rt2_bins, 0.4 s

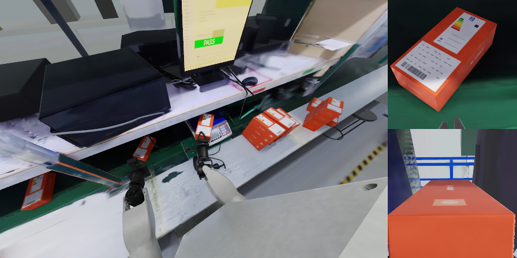R 477 -193 228, 89 -45 0, 0 0 100, 53. L 525 194 147, 87 -13 -47, -15 -99 -1, 4. Base. Head -29 54. Camera 181 23 791, 52 -29 -81, -49 -87 0

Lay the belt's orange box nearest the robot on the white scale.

0 104 121 149 126 129 136 141 159 110 115 129 140 114 255 128 128 128 128 128
